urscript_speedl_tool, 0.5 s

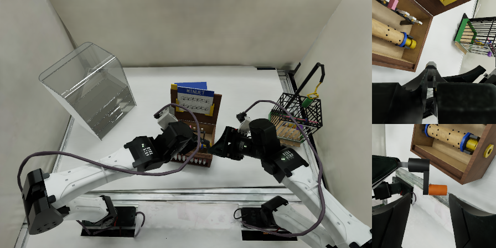R 102 680 280, -69 57 45, 69 71 14, 56. L 31 654 315, 42 59 69, 68 -71 20, 8. Camera 882, -1 87 50, 100 1 0

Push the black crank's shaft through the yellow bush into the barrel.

speedl(in_tool([-0.006, 0.003, 0.022, -0.01, -0.03, 0.00]), a=5) # right
rq_move(92) # right
speedl(in_tool([0.000, 0.000, 0.000, 0.00, 0.00, 0.00]), a=5) # left
rq_move(255) # left
